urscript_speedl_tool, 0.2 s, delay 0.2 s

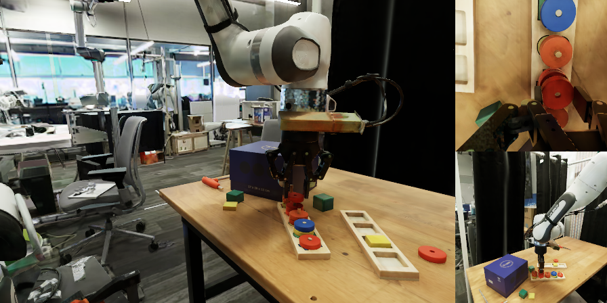R 139 207 549, -5 100 0, -100 -5 3, 35. Camera 269, -1 20 98, 100 3 0

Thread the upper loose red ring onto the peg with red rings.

speedl(in_tool([-0.001, -0.001, 0.010, 0.00, 0.00, 0.00]), a=5)
rq_move(255)
